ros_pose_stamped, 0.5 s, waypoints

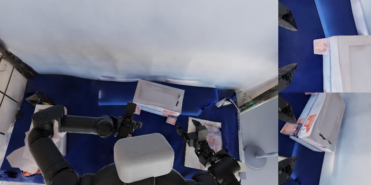R 347 -251 150, 79 22 -57, 26 -97 -1, 78. L 353 56 100, 44 -12 -89, -25 -97 0, 77. Camera 66 7 1240, 38 1 -93, 5 -100 1
right_pose: {position: {x: 0.3472, y: -0.2509, z: 0.1503}, orientation: {x: -0.879, y: -0.115, z: -0.458, w: 0.063}}
right_gripper: {position: 0.0779}
left_pose: {position: {x: 0.3534, y: 0.0559, z: 0.0998}, orientation: {x: 0.964, y: -0.124, z: 0.231, w: 0.031}}
left_gripper: {position: 0.0773}

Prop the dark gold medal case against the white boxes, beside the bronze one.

right_pose: {position: {x: 0.3472, y: -0.2511, z: 0.1503}, orientation: {x: -0.879, y: -0.114, z: -0.458, w: 0.063}}
right_gripper: {position: 0.0780}
left_pose: {position: {x: 0.2981, y: 0.0749, z: 0.0917}, orientation: {x: 0.989, y: -0.143, z: -0.047, w: -0.011}}
left_gripper: {position: 0.0784}
